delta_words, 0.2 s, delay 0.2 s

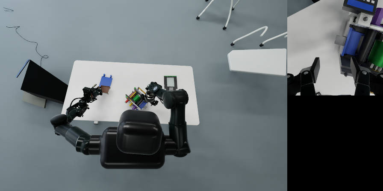R 51 1124 307, -4 100 -8, -89 0 45, 56. L -388 1213 470, 19 64 74, 97 0 -25, 17. Camera 1283, 1 95 31, 100 -1 0

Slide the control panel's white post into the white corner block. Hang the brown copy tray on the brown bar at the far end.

R right 32 up 1 away 22 tipaway 5 ccw 6 tipright 2 open 1 L right 51 up 5 away 4 cw 7 close 17
